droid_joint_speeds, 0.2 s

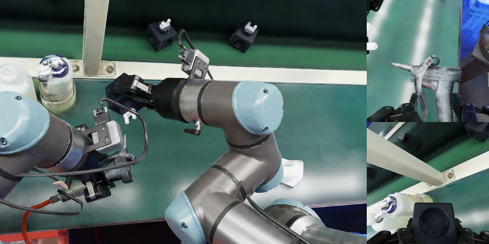R joints -33 -72 -146 -14 100 -122, 300 0 183, 18 61 -77, 11 -79 -60, 59. L joints -114 -50 -151 -53 70 -148, 148 -6 136, 11 -42 -90, -86 -50 13, 55. Camera -5 0 862, 38 -16 -91, 23 -94 27

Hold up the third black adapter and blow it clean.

[-0.26, 0.22, 0.30, -1.03, 0.64, -0.05, 0.79, 0.00, 0.00, 0.00, 0.00, 0.00, 0.00, 0.84]
